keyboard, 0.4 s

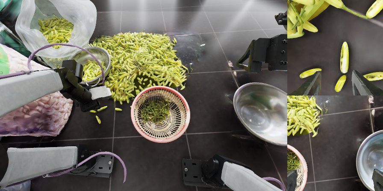R 290 245 203, 2 88 48, 100 1 -7, 90. L -242 514 207, 11 99 7, 42 2 -91, 36. Camera 562, -3 90 44, 100 4 0

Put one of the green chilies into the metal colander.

L> w1 x1
